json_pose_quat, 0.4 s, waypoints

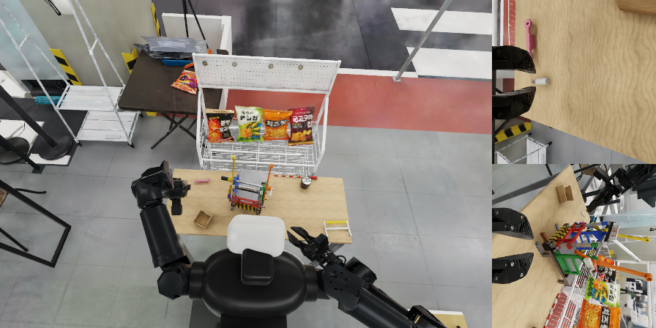R 267 -185 191, 69 59 -42, 65 -76 0, 22. L 539 352 55, 48 0 -88, -2 100 -1, 25. Camera -125 42 1408, 52 -1 -85, 2 -100 3
{"right": {"position": [0.267, -0.185, 0.191], "rotation": [0.185, -0.791, -0.290, -0.506], "gripper": 0.022}, "left": {"position": [0.539, 0.352, 0.055], "rotation": [0.247, -0.010, 0.969, -0.004], "gripper": 0.025}}

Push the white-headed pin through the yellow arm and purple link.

{"right": {"gripper": 0.023}, "left": {"position": [0.548, 0.354, 0.046], "rotation": [0.257, -0.004, 0.966, -0.001]}}
